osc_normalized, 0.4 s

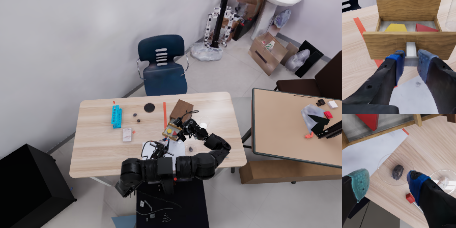R 268 -114 150, 7 11 -99, 66 -75 -4, 40. L 259 -7 137, 84 -50 -21, -51 -86 0, 12. Camera -188 -4 1346, 46 -3 -89, -7 -100 -1

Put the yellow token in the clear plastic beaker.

[0.188, 0.283, 0.124, 0.047, -0.014, -0.311, 0.14, 0.000, 0.000, 0.000, 0.000, 0.000, 0.000, 1.00]
